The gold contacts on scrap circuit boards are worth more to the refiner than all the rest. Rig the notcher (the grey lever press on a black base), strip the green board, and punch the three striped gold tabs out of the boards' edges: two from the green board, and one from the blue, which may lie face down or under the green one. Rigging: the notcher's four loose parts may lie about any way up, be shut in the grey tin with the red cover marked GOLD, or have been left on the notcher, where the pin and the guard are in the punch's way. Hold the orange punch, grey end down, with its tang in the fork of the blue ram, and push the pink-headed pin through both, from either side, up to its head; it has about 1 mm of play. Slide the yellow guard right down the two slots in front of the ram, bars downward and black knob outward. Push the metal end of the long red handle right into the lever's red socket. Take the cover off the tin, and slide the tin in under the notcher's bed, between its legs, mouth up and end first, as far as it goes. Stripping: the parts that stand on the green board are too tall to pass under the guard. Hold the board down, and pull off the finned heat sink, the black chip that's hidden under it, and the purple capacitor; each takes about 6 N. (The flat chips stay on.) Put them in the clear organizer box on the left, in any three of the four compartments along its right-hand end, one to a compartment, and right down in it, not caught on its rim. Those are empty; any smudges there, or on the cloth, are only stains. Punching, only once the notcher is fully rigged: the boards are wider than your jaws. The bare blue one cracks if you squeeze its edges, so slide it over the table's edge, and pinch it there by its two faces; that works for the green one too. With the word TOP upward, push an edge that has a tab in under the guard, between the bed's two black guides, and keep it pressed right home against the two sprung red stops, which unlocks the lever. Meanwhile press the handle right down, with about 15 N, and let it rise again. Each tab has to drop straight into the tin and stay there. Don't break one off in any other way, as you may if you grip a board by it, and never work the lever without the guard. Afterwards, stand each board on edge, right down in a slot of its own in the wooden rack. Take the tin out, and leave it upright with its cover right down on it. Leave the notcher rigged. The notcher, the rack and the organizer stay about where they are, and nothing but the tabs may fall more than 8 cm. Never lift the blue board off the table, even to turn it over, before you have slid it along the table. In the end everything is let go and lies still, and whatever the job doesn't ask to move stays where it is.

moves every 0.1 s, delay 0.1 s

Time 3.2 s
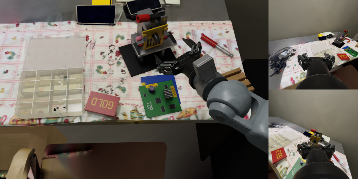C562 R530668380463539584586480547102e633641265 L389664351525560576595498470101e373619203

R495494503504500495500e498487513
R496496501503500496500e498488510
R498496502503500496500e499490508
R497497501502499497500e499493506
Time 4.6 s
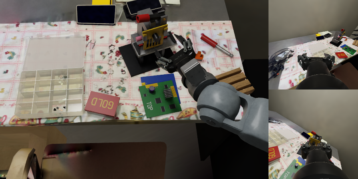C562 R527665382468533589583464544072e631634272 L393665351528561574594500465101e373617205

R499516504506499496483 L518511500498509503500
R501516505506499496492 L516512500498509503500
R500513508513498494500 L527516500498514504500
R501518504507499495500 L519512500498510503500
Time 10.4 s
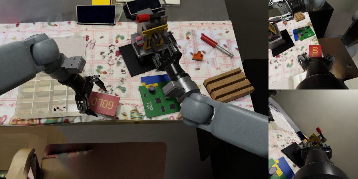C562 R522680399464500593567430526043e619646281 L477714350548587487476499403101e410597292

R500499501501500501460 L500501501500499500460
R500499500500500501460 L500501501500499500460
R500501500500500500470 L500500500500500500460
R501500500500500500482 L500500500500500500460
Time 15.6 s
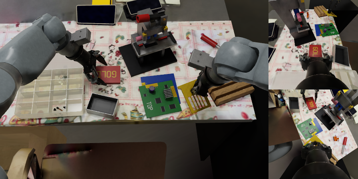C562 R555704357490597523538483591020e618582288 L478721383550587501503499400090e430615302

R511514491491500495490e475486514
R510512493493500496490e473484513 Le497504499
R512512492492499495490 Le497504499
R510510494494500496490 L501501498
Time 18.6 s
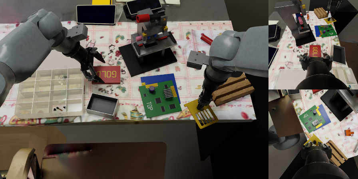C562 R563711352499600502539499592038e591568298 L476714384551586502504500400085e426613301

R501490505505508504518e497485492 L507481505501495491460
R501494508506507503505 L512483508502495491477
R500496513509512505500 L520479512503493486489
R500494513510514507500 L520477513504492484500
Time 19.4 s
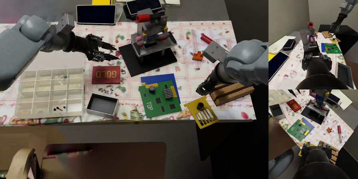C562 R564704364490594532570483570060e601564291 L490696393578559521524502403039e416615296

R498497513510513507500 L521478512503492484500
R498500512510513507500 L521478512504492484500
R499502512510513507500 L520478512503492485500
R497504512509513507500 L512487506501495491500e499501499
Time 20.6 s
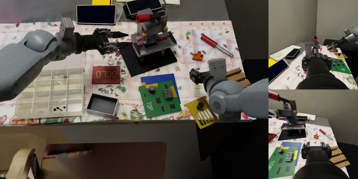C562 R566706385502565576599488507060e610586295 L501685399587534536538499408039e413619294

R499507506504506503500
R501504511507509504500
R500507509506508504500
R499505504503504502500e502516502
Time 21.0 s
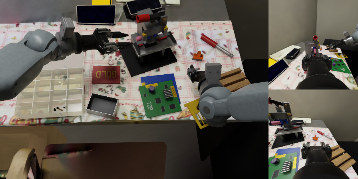C562 R566708389508558581600493494060e608593299 L501685399587534536538499408039e414618295

R501503504503504502500e504515500
R502503505504505503500 Le502494502
R502504506504506502500 Le502493502
R500503506504505502500
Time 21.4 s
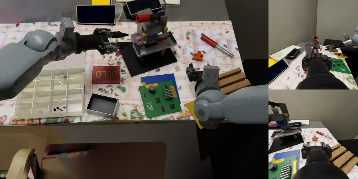C562 R566710391512554583599497487060e607599300 L501685399587534536538499408039e414618295

R498503506504505503500e503520500
R501503504502504502500e507520497
R502503501
R503500501
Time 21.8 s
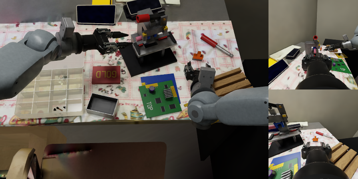C562 R565711393515551585598500482060e607605301 L501685399587534536538499408039e415617295

hold
hold
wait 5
R501504508 L508502503
R503507515 L515503507
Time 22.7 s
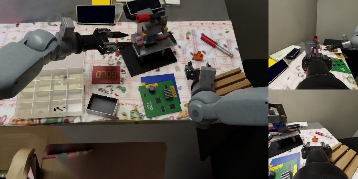C562 R566711394516551585598501482060e608606301 L501685400587534536538499408039e415617295

R501505511 L512504505
R500504509e505513497 L507504505500500500500
R499505510e506515496 L507504507
R504505507 L508503504
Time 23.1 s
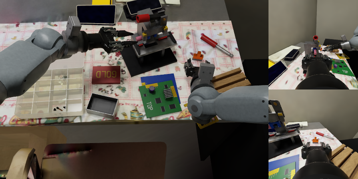C562 R566713398515551585598500483060e607609301 L505686401587534535538500407039e419618297

R501504506 L506503502
R500504506 L504503503
R499504507 L506504503e510500505
R498504506e502509498 L506504503e510499505
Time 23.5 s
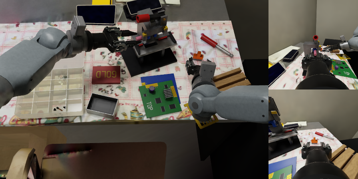C562 R568715401516551585598500481060e608612300 L509687403587534535537499407039e422620299

R498504506e503510498 L505505502
R502504505 L504503503
R502503504 L503502503
R499501502 L501503501
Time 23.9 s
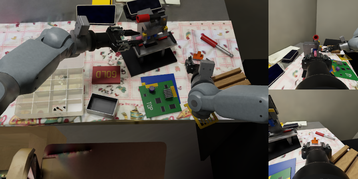C562 R568716403516551585598500481060e608615300 L511688404587534535537500407039e425620300

R498501500
R497500500500499501460 L500502499500500500461
R497500500500499501460 L500502499500501500462
R499500500500500501460 L500502499499500500474
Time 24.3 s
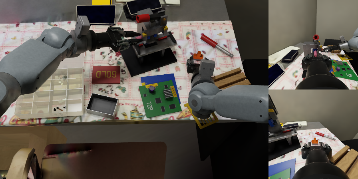C562 R568716404515551585598501482044e608615300 L511688404587534535537500407021e425620300

R499501500500500500464 L499502500499500500485
R499501500500500500464 L500502500500500500485
R499501499500500500464 L499502500500500500485
R499501499 L500502500
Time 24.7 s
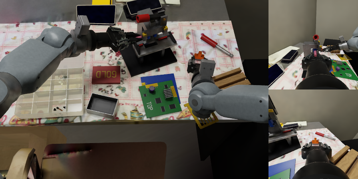C562 R568716404515551585598501482038e608615300 L511688404588534534537500407016e426620300

L500502500
L500502500
L500502500
L500502500
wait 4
R499488500 L491501496
R499476500 L483501493
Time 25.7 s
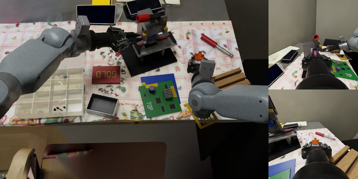C562 R568716404515550585598501482038e608616300 L511688404588533534537499407016e426621300

R488470499501496501490 L478501491
R477473496501491501490 L478501491
R481484495500493500490 L485501494
R481487495500493500490 L487501495
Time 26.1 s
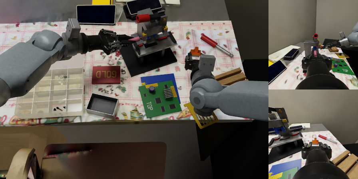C562 R562707402509551586599501489038e611609299 L504688401588533534537499407016e420619298

R472488493500489500490e506496496 L486500494
R468486493501488500490e506497496 L483500493e490491495
R468486493501489501490 L484497492e490490495
R466486492500488501490 L484495492
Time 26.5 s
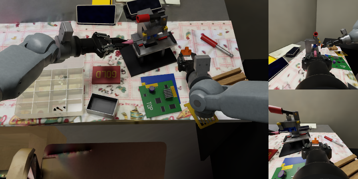C562 R551704399496551586600501504038e613607297 L498689399587534534537499407016e417618296

R468485493500489501490 L482496492
R469485493501489500490 L499496499
R468486493501488500490 L514496505
R471488494500489500490 L520496507
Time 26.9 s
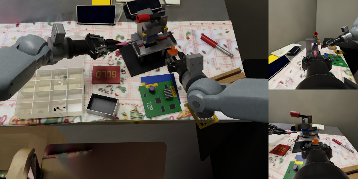C562 R537699396481551584598501521038e613605297 L495689397587534534537499407016e414617295

R475489497501491500490 L509496505
R478490500501493500490e499500501 L501497503
R481492500500494500490e499501500 L499497502
R488493502500496501490 L500496501
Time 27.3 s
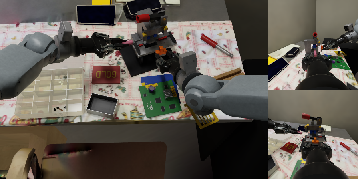C562 R527696394471551581594501533038e612603298 L499689398587535534536499407016e417617297

R495496507 L500496501
R497496511 L500496501
R496496511 L500496501e502494502
R497497509 L500496501e502494502
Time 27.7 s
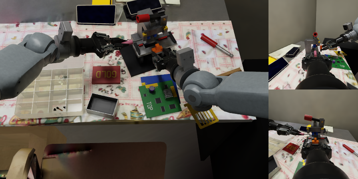C562 R524695396469551580593502536038e611603299 L499689399587534534537499407016e417617297

R497497508 L501497499
R498497509 L500496500
R497497509 L500496500
R498497507 L500496501
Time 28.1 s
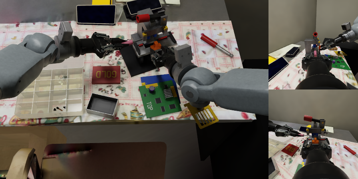C562 R523695399468551580593502536038e609604300 L499689398587534534537499407016e418616297

R499498504 L500496501
R500498502 L500496501
R500498502 L500496500
R500497502 L500496500
R500497502 L500496500
R500497502 L501496500
R500497502 L501496500
R500497502 L500497500
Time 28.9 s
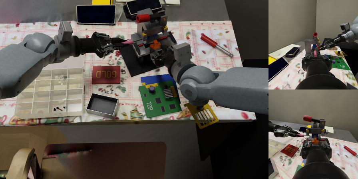C562 R523695400469551580593502536038e608604300 L499689399587534534537499407016e418616297

R500498501 L500497500
R500498501 L500497501
L499497501
L499497501
L499497501
L499497501
L499497501
L499498501
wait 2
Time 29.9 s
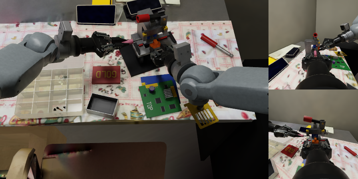C562 R522694400468551580593502536038e608604300 L499688399588534534537499407016e418616297

hold
R499500503 L500500500
R498500505 L501500501
R497500504
R496501504 L502500500
R496502505 L504500500
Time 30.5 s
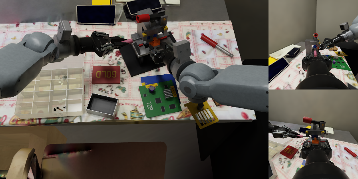C562 R522694402469550581594502535038e608604301 L498688399588534535537500407016e418616297

R497502503 L504500500
R498502503 L504500500
R497502504 L504500500
R497501505 L504500501
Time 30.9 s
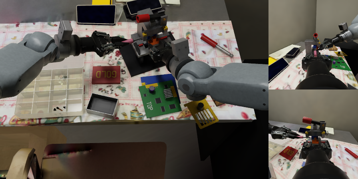C562 R521694404469550581594502535038e606604302 L499688399588534534537500407016e418616297

R497501506 L503500501
R498501507 L503500501
R499501507 L503500500
R499500505 L503500500e504495502
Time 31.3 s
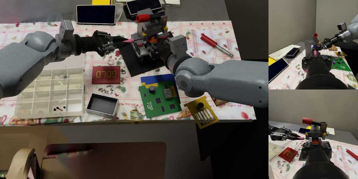C562 R520694406468550580593502536038e605605303 L500688399588534534537500407016e419616298

R499499504 Le503495502
R499498504 L502501499
R499498505
R500498504
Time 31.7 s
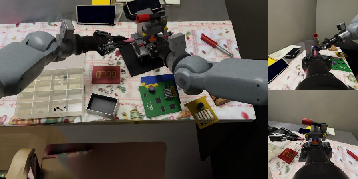C562 R519693408468551580593502536038e604605303 L500688400588534535537499407016e419615298

R500499502
R500499502
R500499502
R501499502
R501499502
R500499502
R500499502
R501499502 L500501500500500501490
R501499502 L501501500
R500499502 L501499501500500501490
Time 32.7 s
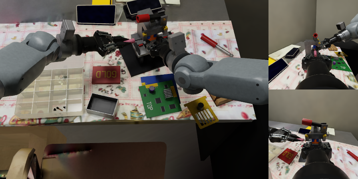C562 R519693408468551580593502536038e603605303 L500688399587534534537500407016e420614298

R500499502 L501499501499500502490
R501499502
R501499502 L502499501
R500499502 L503500502
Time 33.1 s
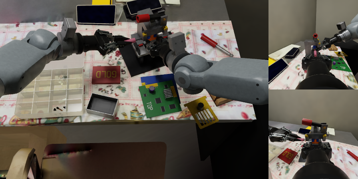C562 R519693408468551580593502536038e603605303 L501688400587536534537499407016e420613298

R500499502 L505500502
R501499502 L505500504
R501499502 L506500503
R500499502 L506500502
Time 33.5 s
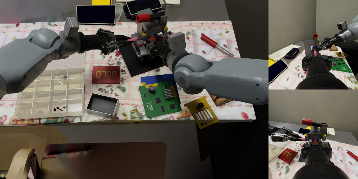C562 R519693408468551580593502536038e603605303 L503688400587536534537500407016e421613299

R500499502 L506501502
R501499502 L507501503
R501499501 L507501503
R500499502 L507501503
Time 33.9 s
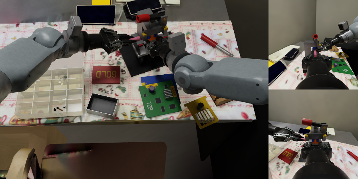C562 R519693408468551580593502536038e603605303 L505688401587536534537500407016e423614300

R500499502 L508501503
R500499501 L508501503
R501499502 L508501503
R500499502 L506500502
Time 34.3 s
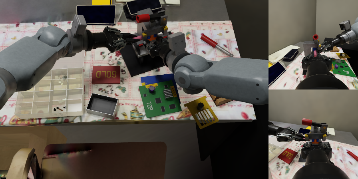C562 R519693408468551580593502536038e603605303 L508688403587536534537500407016e425615301

R500499502 L506501502
R501499502 L507501502
R501498502 L507501502
R500498502 L506500502
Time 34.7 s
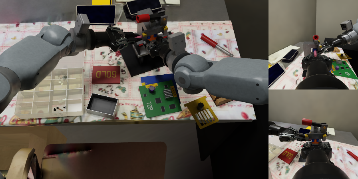C562 R519693408468551580593502536038e603605303 L510688404587536534537500407016e427615301

R500499502 L504500501
R500499502 L502501500
R500498502 L502501500
R500498501
R500499501 L502500500
R501499502 L502500500
R500498502 L502500500
R500498502
R501499502
R500499501
R500498502
R501498502
R501499501
R500499502
R500498501
R501498501
R500499502
R500499501501500499515 L502500500500499500515
R501498501501500499515 L502500500500499500515
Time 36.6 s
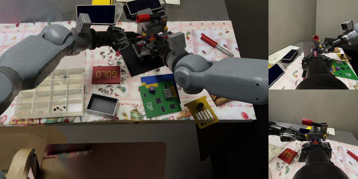C562 R519693408468551580593502536038e603605303 L511688404587536534537500407016e428615302

R500499501501500500513 L502500499500500500513
hold
R498500500
R498500499
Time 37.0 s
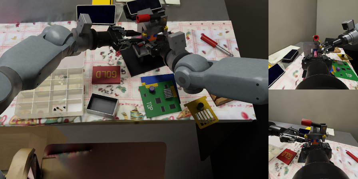C562 R520693409469550581594501535051e604604303 L511688404586536535538500407029e427615301

R498500499 L501500498
R498501499
R498501499
R502494489 L490496494
R506488479 L480491490
R511488473498498498491 L469497490501499497500
R513494470495496496491 L466504489503498493500
R510497478496497497493 L475510491501498494500
